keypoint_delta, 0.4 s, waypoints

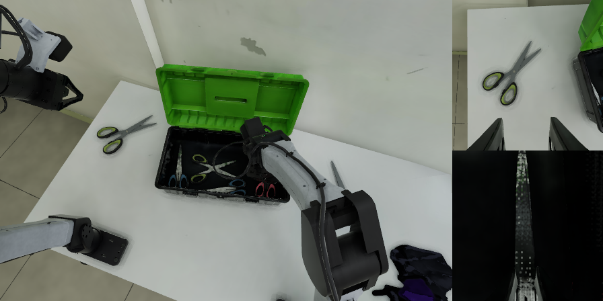R 131 698 234, 23 97 7, 94 -21 -26, 15. L -329 402 317, 15 87 47, 94 1 -34, 33. Camera 718, 0 91 42, 100 0 0

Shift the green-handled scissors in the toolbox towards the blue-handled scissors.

R500480501480504504519496494 L535529504510509467518510484
